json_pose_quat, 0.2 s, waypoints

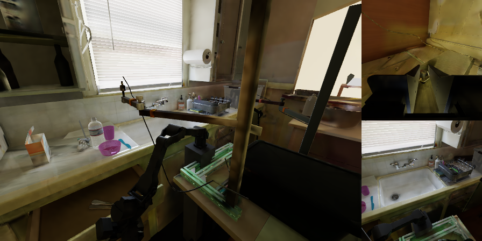R -79 591 33, 24 64 -73, -1 75 66, 18. Camera -508 616 643, 70 -62 -35, -66 -75 1
{"arm": {"position": [-0.079, 0.591, 0.033], "rotation": [0.112, 0.040, 0.929, 0.350], "gripper": 0.018}}

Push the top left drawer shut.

{"arm": {"position": [-0.066, 0.591, 0.033], "rotation": [0.116, 0.042, 0.929, 0.349], "gripper": 0.016}}
